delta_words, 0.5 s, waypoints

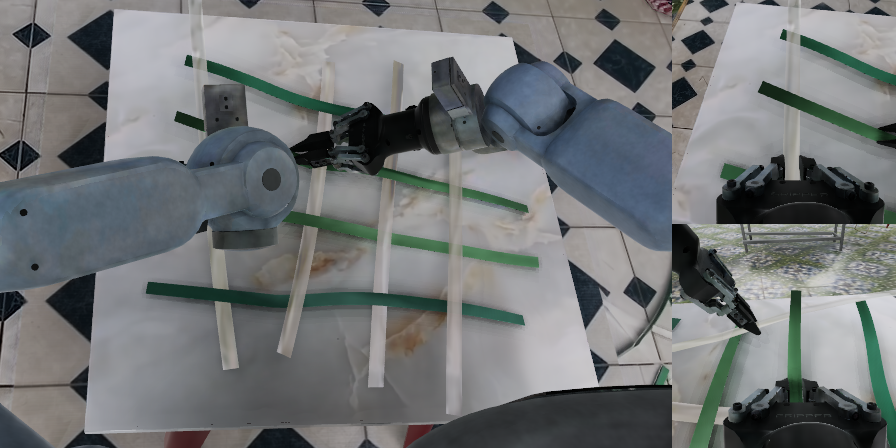R 105 837 591, -83 56 5, 4 -2 100, 15. L 1 835 541, -9 84 54, 98 -1 18, 16. Camera 862, 16 85 50, 98 -19 0

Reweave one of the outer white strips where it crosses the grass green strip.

R right 0 tipaway 0 close 15 L right 31 down 6 away 3 tipnear 8 cw 12 tipright 1 close 16
